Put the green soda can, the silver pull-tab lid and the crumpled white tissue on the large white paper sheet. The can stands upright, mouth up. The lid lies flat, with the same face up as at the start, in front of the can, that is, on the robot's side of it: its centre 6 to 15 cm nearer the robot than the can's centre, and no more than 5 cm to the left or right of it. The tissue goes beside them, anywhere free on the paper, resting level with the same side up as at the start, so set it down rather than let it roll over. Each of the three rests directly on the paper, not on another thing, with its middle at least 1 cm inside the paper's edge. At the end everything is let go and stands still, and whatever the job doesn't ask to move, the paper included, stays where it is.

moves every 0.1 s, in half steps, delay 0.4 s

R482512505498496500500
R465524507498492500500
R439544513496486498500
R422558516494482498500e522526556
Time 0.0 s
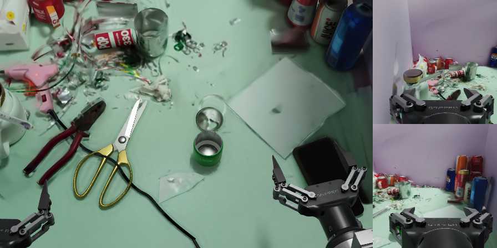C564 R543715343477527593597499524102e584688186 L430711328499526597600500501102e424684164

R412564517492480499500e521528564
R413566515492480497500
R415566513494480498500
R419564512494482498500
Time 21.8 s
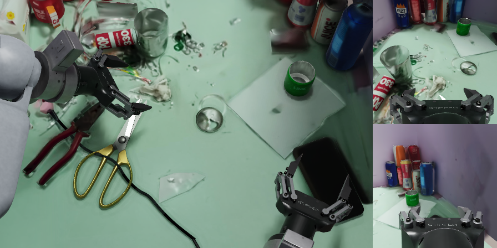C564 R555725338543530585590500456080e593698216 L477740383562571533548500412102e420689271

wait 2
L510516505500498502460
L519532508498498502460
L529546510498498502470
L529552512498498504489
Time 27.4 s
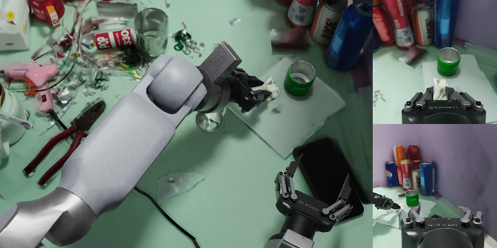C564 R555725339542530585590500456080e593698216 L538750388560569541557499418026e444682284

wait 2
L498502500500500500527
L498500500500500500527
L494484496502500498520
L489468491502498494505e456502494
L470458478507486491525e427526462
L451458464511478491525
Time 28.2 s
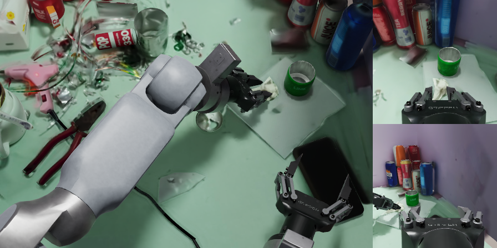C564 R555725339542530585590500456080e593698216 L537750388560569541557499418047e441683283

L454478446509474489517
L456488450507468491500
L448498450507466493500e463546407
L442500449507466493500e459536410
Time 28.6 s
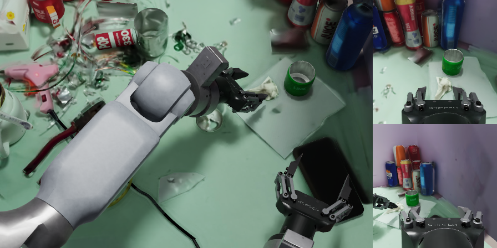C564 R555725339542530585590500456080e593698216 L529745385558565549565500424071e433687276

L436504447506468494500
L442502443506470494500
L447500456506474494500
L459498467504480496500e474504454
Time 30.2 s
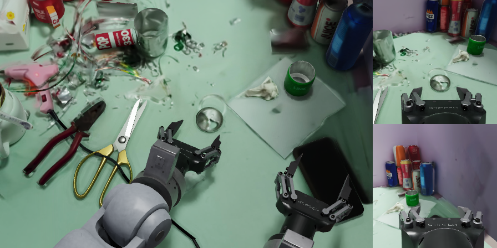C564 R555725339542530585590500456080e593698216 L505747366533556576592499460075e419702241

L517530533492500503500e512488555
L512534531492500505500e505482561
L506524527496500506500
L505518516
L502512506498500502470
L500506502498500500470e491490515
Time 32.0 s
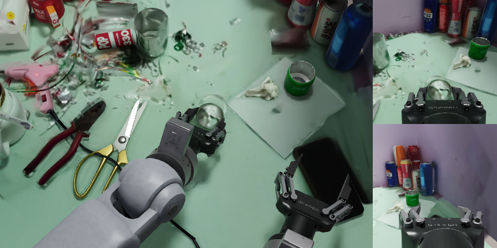C564 R555725339542530585590500456080e593698216 L510747374533558575592499460053e420698253

L502496500
L502496500
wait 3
L526500504500506500490
L550500506500514500490
L582500507500524500490
L600504508500532500490e520466572
L608504505500534502490e526460580
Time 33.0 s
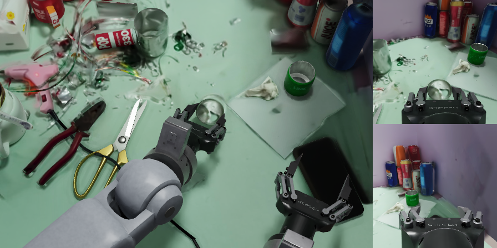C564 R555725339542530585590500456080e593698216 L511744374535556575591499458053e418696257

L600506504502534504490
L593508497500530502490
L576512498500526502490
L550528500496518506490
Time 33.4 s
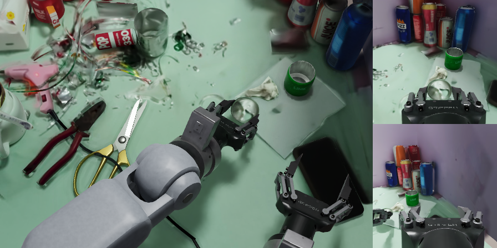C564 R555725339542530585590500456080e593698216 L529743375549555567582498442053e422692266

L526544502493510509490e531470541
L506542502493504509490e518474532
L496530504495502508490
L496516500
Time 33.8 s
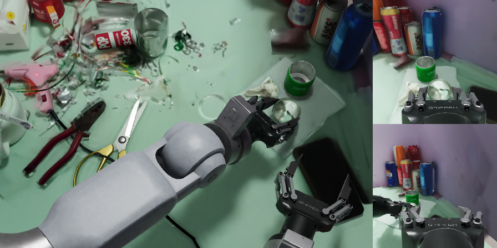C564 R555725339542530585590500456080e593698216 L548744374562556555567499426053e429686277

L500508500
hold
hold
hold
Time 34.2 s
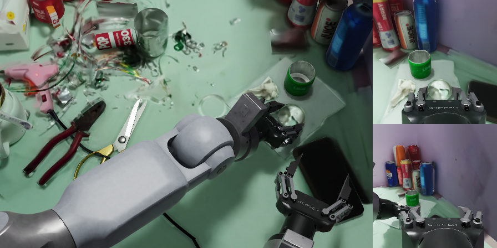C564 R555725339542530585590500456080e593698216 L550750374561561551565499424053e433682282

hold
L500500498500500502514
L500500498500500502514
L494480496504498496511
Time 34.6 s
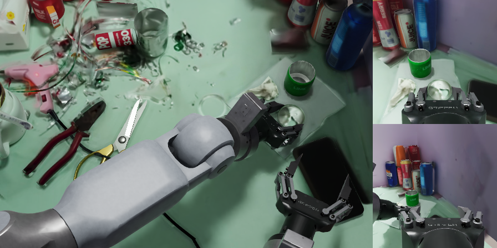C564 R555725339542530585590500456080e593698216 L550751374561561551565499424053e433682283

L487462491506498494500
L474446478507486491500e446506478
L468430469509476487500e441518461
L474442454509472489500
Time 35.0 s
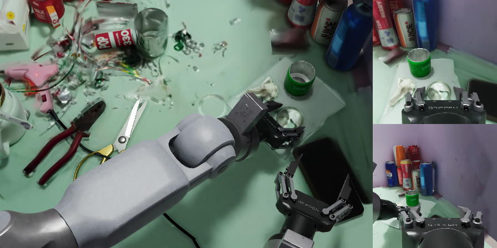C564 R555725339542530585590500456080e593698216 L550750374560561551565499424064e432683282

L476456454507468491500
L479468464504474494500
L480476472504480496500e488512479
L487486489502490498500e488498495
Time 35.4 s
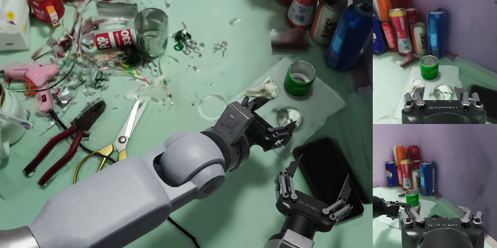C564 R555725339542530585590500456080e593698216 L542740371556554563575500434065e423685277

L499496492
hold
L498498502
L498498502
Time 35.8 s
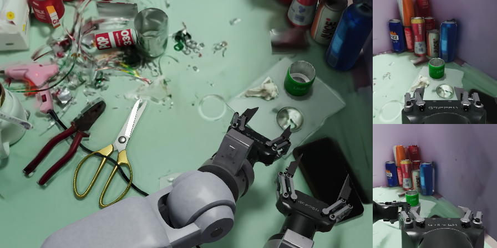C564 R555725339542530585590500456080e593698216 L538735365546550573585499448065e421690269

L498498502
hold
hold
hold
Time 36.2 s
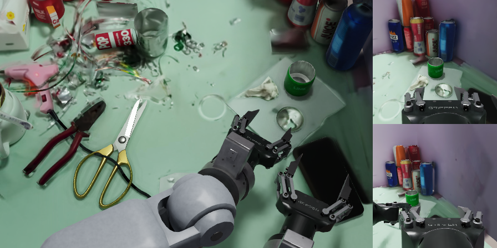C564 R555725339542530585590500456080e593698216 L538735364546550573585499447065e421690269

hold
hold
hold
hold
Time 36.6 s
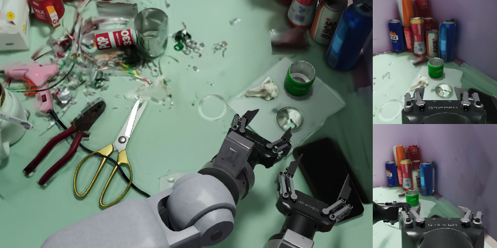C564 R555725339542530585590500456080e593698216 L538734365546550573585499447065e421690269

hold
hold
hold
hold
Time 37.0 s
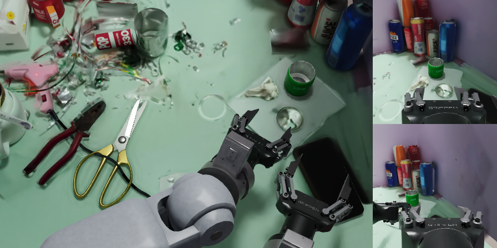C564 R555725339542530585590500456080e593698216 L538734365546550573585499447065e421690269

done
